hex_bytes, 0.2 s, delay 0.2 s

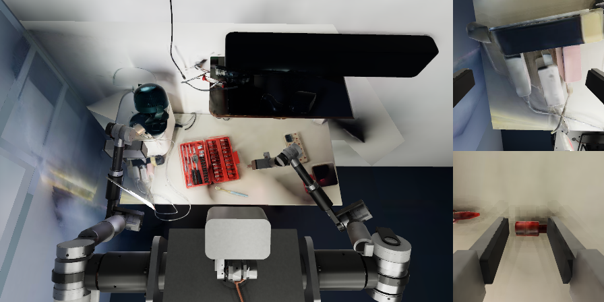R 204 1210 513, -9 94 33, 99 4 15, 28. L -403 1117 490, -1 100 2, 100 1 0, 82. Camera 1234, 1 90 44, 100 -2 0

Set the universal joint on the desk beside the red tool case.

8097FE7BE7FC7F97FF9A8800800800800800800000
